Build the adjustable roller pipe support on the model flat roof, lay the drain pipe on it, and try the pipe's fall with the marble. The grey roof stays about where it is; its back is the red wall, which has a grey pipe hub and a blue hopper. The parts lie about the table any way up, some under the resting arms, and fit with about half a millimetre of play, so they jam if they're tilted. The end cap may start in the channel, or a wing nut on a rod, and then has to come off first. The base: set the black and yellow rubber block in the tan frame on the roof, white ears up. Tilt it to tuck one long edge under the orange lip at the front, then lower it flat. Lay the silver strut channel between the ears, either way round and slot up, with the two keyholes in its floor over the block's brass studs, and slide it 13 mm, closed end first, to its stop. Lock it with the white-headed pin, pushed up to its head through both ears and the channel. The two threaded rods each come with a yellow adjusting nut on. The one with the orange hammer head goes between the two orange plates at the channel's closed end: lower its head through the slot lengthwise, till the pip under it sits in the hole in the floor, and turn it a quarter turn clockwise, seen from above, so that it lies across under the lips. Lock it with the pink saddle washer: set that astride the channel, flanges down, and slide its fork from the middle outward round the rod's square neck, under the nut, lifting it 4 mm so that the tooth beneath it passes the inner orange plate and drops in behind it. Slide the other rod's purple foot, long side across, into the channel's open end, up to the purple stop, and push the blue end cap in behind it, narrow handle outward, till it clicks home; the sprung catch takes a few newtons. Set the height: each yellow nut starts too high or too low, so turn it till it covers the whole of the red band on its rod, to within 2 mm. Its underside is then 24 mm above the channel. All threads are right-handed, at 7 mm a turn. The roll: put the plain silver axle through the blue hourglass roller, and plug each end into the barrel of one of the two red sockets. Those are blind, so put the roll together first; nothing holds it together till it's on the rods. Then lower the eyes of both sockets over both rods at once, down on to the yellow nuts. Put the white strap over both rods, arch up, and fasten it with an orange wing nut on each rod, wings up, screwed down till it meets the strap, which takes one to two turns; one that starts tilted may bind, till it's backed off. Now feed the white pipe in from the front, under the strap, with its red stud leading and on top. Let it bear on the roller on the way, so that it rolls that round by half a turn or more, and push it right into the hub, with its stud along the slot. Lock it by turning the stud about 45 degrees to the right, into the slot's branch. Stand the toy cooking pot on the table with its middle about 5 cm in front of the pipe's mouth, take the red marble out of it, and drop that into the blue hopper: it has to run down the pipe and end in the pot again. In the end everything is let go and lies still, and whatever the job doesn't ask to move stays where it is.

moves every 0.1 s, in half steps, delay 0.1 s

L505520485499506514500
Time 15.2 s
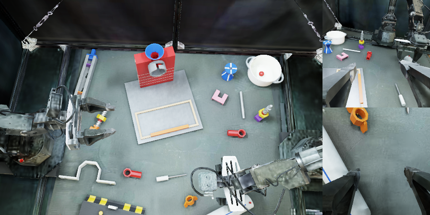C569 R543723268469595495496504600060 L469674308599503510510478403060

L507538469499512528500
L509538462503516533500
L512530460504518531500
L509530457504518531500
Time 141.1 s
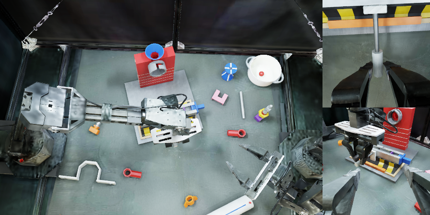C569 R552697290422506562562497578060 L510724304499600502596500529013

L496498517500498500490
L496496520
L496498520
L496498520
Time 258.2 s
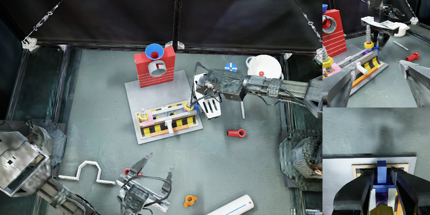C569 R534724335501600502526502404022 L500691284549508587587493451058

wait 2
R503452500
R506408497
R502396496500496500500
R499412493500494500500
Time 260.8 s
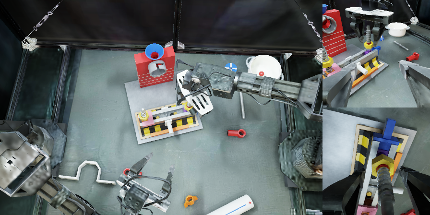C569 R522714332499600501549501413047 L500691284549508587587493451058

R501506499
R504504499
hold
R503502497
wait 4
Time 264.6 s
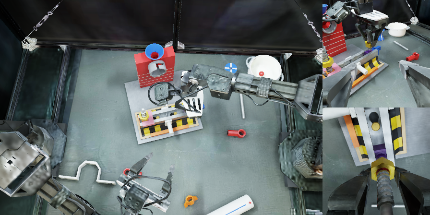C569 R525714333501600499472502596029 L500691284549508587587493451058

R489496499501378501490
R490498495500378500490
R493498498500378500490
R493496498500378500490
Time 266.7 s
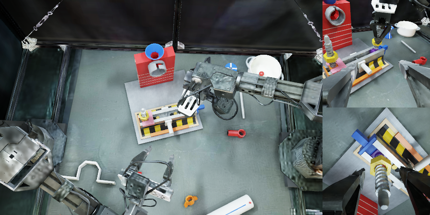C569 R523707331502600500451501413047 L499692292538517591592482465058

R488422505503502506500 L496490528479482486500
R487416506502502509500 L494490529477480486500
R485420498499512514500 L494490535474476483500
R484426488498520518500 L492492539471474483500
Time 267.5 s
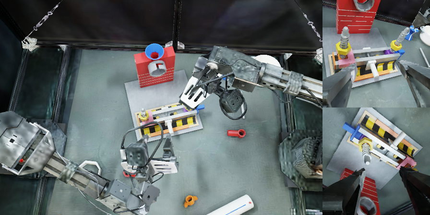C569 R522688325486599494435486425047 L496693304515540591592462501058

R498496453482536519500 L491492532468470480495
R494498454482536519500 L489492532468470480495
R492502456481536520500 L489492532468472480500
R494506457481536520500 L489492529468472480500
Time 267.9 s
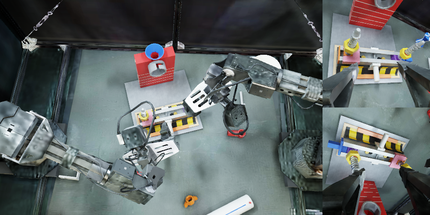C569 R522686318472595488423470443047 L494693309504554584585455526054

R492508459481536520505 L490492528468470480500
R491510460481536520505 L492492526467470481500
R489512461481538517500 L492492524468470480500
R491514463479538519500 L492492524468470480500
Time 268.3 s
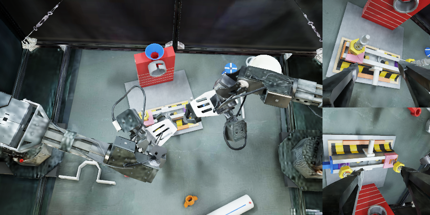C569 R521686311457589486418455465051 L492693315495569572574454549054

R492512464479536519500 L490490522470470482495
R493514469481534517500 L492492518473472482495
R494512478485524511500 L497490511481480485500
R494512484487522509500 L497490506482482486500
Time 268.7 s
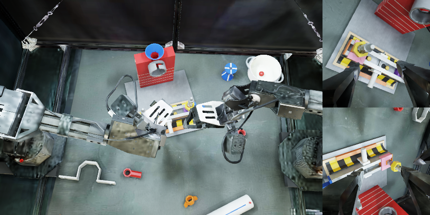C569 R521687306445583487419444485051 L490693318490579561562457566050

R494514484487522509500 L498490504482482486500
R495512483485522511500 L498490507482482486500
R495512486488516505500 L501490507486488488500
R495510488487518506500 L501488504486486488500
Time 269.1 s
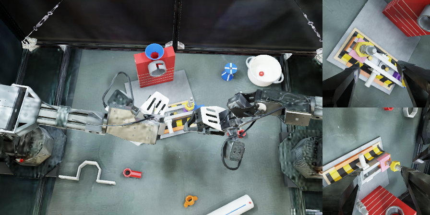C569 R521687303438578488422438498051 L489693319489584552552460575050

R496512487485520508500 L500490503484484488500
R496512487485524511500 L498492504479482486500
R496510490488516508500 L501490504486486488500
R495510494493508501500 L503490500492492491500
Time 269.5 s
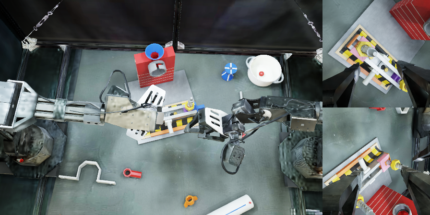C569 R521687301432572491427433512051 L488693321489590543541465584050

R496512498496506498500 L504490496497498494500
R497514500 L504490496
R497514500 L504490496
R496512501 L504490496
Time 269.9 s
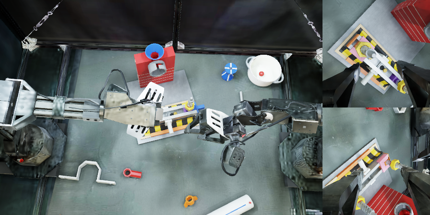C569 R521687301431572491428432513051 L488693321489590542540465585050

R496510501 L504494496
R497510500 L503496497
R497506500
hold
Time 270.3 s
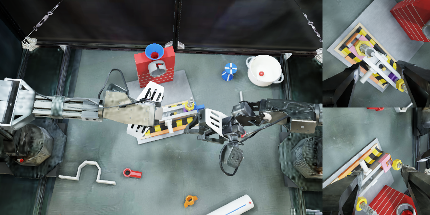C569 R521688301432573491427433515051 L489692321490590542539465585050

hold
hold
R499498493491512508500 L493500501489488497500
R499496487484524515500 L488500505478478490500
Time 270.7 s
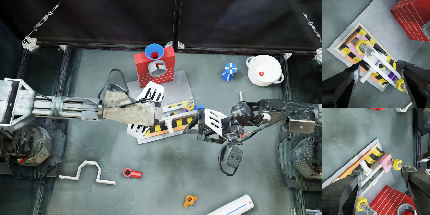C569 R520689301431572492428433517051 L489692320490591540538466586050

R504496483478530520505 L482500513474468486500
R506494483478530523505 L481502517471466486500
R508494488478530523500 L484508512471466489500
R509494489478530523500 L487508506471468489500
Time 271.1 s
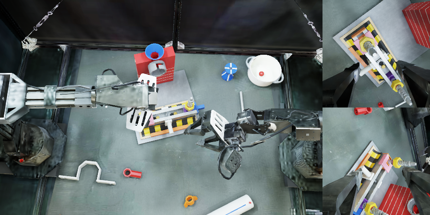C569 R520689299423563495440429537055 L487691321494597525521477595050

R510498493476530521500 L490508504472468487500
R512502495475530520500 L491506505472468487500
R511502498475528520500 L494522503475472487500
R510500496475528523500 L497534503479478489500
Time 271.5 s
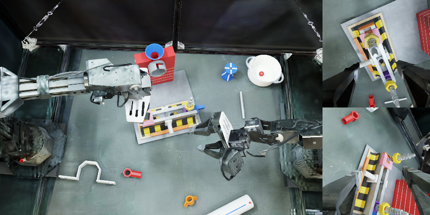C569 R522689297414552503460431560055 L487691322501600507499493600050

R509500498476526524500 L496562498486486496500
R506500497480522523500 L493580498491492502500
R506500500488516519500 L492576500495496507500
R508502500485518519500 L490576501495496510500
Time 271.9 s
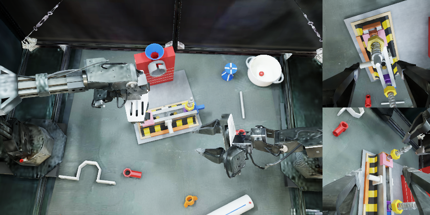C569 R523688297409541509478436574055 L487698322505600502494498600050

R510506502481520520500 L486578502495496510500
R508506500487514515500 L486562502497496508500
R510508502485516513500 L491546502497496506500
R513508505478520517500 L497538503
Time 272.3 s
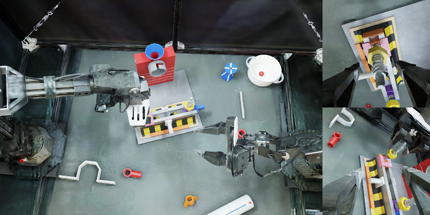C569 R524688297406532515494443582055 L487707322503600501494499600050

R514506504475522523500 L497530503
R514506504475524526500 L494524503
R517506504475522526500 L491520502
R518506505476522524500 L493520501
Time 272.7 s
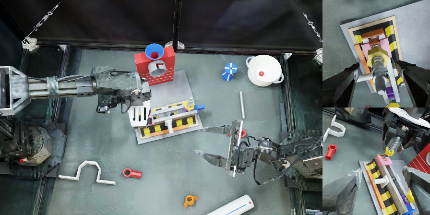C569 R526688297405520525516461591055 L487708322503600501494499600050

R521506508475522523500 L491520502
R521506508476522524500 L490518501
R521508508478520520500 L491514502
R519508509481516517500 L496510501
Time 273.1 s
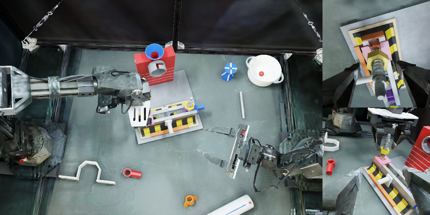C569 R529689298407511536533482592055 L487710322501600500493500600050

R518508508485514513500 L497506500
R517506509489512512500
R515504511491510511500
R515504513491510508500
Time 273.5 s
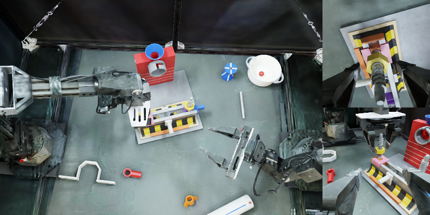C569 R531689300410506542542495591055 L486711322501600500493500600050

R511504509496506504500
R507504502
R506504500
R506506500
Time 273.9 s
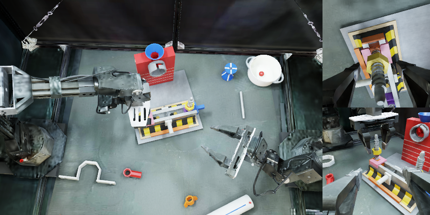C569 R532689301411506545545499589055 L486711322501600500493500600050

R504504499
R503504500
hold
hold
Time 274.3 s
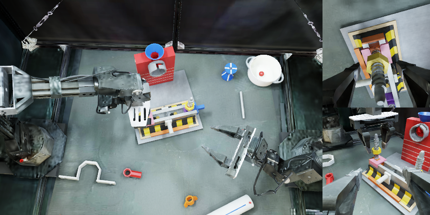C569 R532689301411506545545498589055 L486711322501600500493500600050

hold
hold
hold
hold
L500502500501500499460
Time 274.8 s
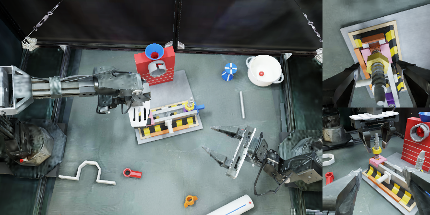C569 R532690301411506544544498590055 L486711322501600500493500600050

L500500503501500499460
L500500500501502499464
L500498500501502499469
L499498501500500500469
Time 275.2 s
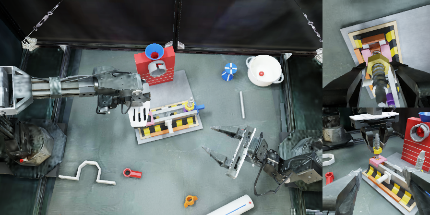C569 R532690301411506544544498590055 L486711322501600500492500600031

L500498500500500500469
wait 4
L500500500501546499490
L500500500501592499490
L503500500500616497490
L501500501500620500490
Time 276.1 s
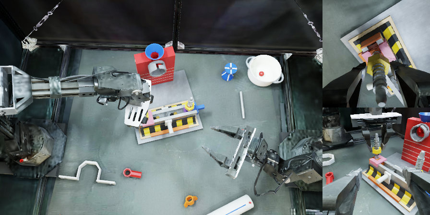C569 R532690301411506544544498590055 L485711322501600500539500592031

L506500503500618500490
L507502502500618500490
L506502503500620497490
L504502502500620497490
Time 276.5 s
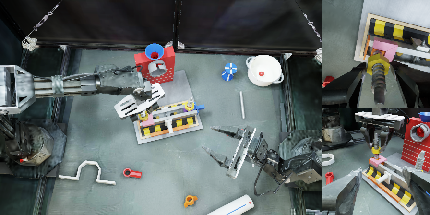C569 R532690301411506544544498590055 L484711322500600499593500536031

L507500502500620497490
L507500502501620499490
L507500502501620499490
L507500502501622499490
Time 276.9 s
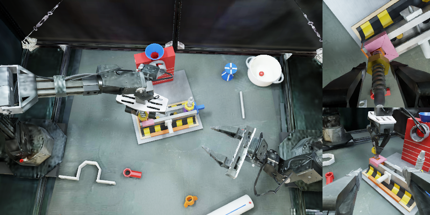C569 R532690301411506544544498590055 L484712323500600499591499460031

L507502502501622499490
L508502500501622499490
L508502500501622499490
L508500500501622499490
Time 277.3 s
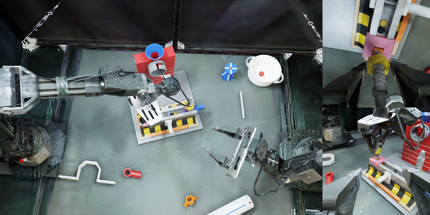C569 R532690301411506544544498590055 L484712323500600499544499410031

L507502502501622499490
L506502500501620499490
L506502500501620499490
L504502499500620497490
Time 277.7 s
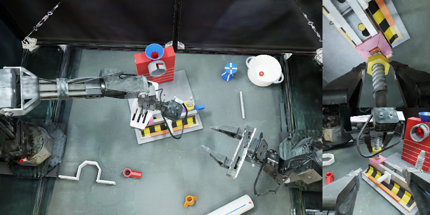C569 R532690301411506544544498590055 L485712324499600500457499410031

L503500500500622497490
L504500499500620497490
L501500499500620497490
L501500499500620497490
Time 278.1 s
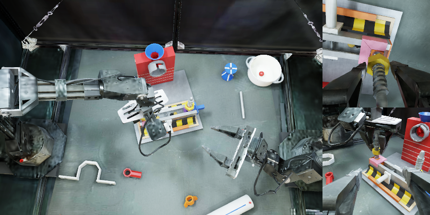C569 R532690301411506544544498590055 L486712324499600500405499468031

L501500499500620497490
L501498499500620497490
L501500499500620497490
L500500500500620497490
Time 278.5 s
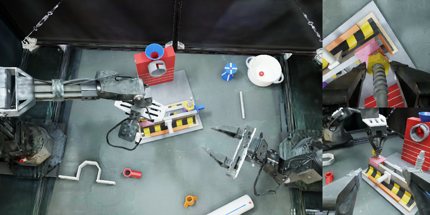C569 R532690301411506544544498590055 L487713323500600501411499546031

L500498500500618497490
L500500500500618497490
L503500500499574499490
L500498500499528499490
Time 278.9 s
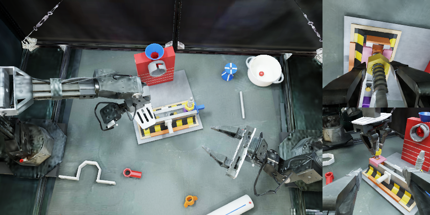C569 R532690301411506544544498590055 L486713322501600501462500592031

hold
hold
hold
R509510527497510500500 L501498499500500500517
R517518555496522498500 L501498499500500500517
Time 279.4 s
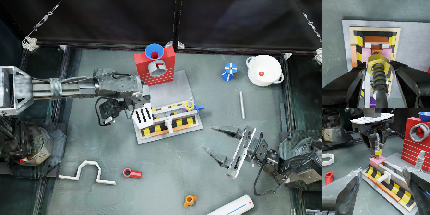C569 R532690301411506545545498589055 L486713323501600500464500593033

R517518552496522498500 L500498500500500500514
R523524555493524498500 L499470499
R527534559490526495500 L497438497500502503500
R524530556492524497500 L500436497
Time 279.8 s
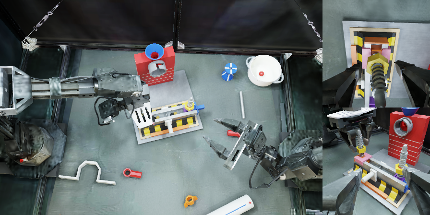C569 R536694311419510557558499582055 L486709322499600500464500593047

R523528555492524497500 L507430493500500497500
R521526556493526498500 L515424489500500494500
R522528561493526498500 L518416490500500492500
R525530564492530500500 L521426481501492489500
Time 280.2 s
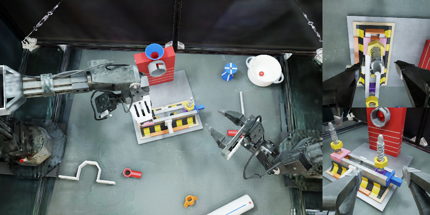C569 R540700321428514568569501572055 L486697323501600500463500593047

R529532568490532498500 L524436473501486486500
R523524558492528500500 L523454469501486486500
R523526558492528500496 L517474463499482487500
R527532559492530500500 L514492455498474489500
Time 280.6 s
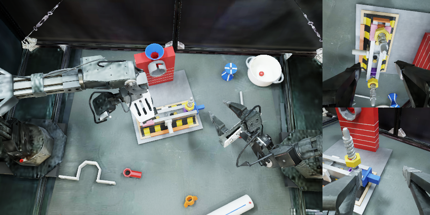C569 R545705332442519579581502559055 L489688319508600502453503588047

R526528555493528501500 L508500458498478491500
R528528555493528501500 L508502455496478490500
R531530558492530500500 L509498454496474487500
R527526554493528501500 L511498458498476489500
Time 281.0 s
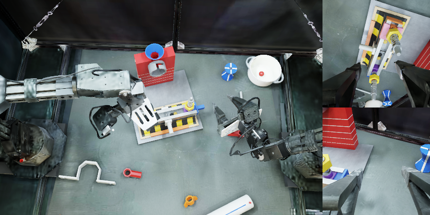C569 R551712341456524587590502544052 L491688313515599502439508579047

R528528555493528501500 L509496457496476487500
R531532558493530501500 L509498457495474488500
R531528553493528501500 L509498462495478488500
R530530554493528501500 L510498461495476488500
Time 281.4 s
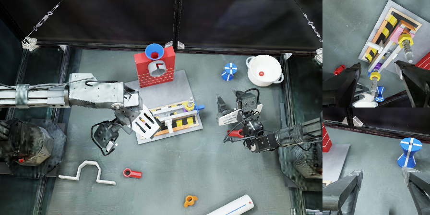C569 R557717351472528592596501528052 L492687307522597502428515568047

R531532558491530502500 L511498458496472487500
R529526552494528503500 L508498461496478490500
R530528543494524500500 L508498455495476486500
R529532535494520497500 L509498454494468484500
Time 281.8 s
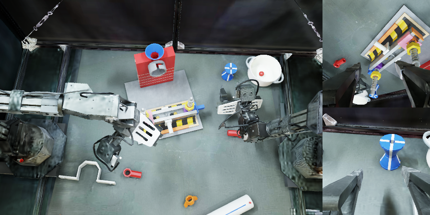C569 R563723359487532594599501513052 L493686302529596504419522554047

R520522522496514498500 L511498450491464481505
R508508512499508501500 L510498445491466481505
R498498504 L511498450491466481500
R496496504 L510498451493466480500
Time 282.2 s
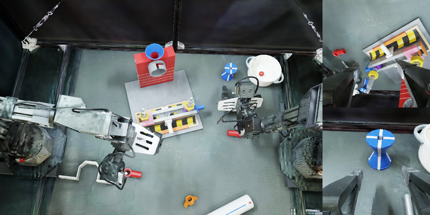C569 R566726362493534594600499508052 L495685294539592507412535532051

R497496503 L509498454493466480500
R497494503 L511498452491466478500
R497496503 L509502454491466478500
R497496503 L508502452491468478500
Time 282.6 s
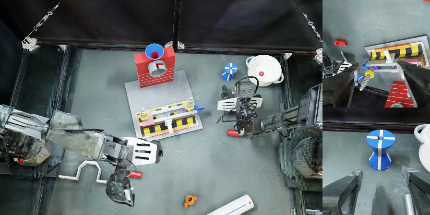C569 R565726362493534594600499507052 L496685287548587513412547507051

L509506454493468480500
L509508457493470480500
L509514468495482488500
L507514472496484490500
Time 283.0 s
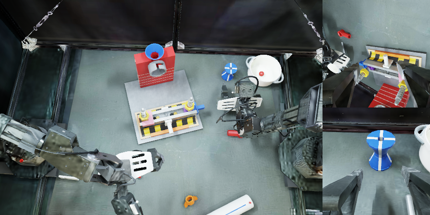C569 R565726362494534594600500507052 L496684281554582517418556489051

L506512473495482488500
L506510471496482487500
L504510475498490491500
L504510478498490491500
